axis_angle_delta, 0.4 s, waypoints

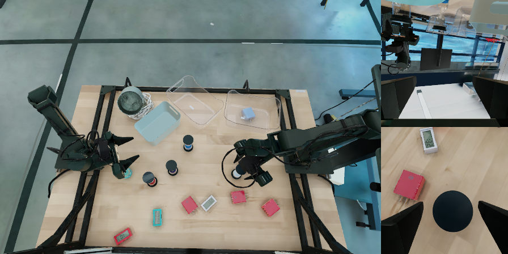R -70 -189 96, -24 44 -86, 87 49 1, 73. L -10 241 175, 40 -91 -5, 90 41 -14, 80. Camera -264 23 935, 41 0 -91, 2 -100 1

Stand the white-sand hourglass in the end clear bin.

right position: 0.0 0.0 0.1; gripper: 1.9
left position: 0.0 0.0 0.0
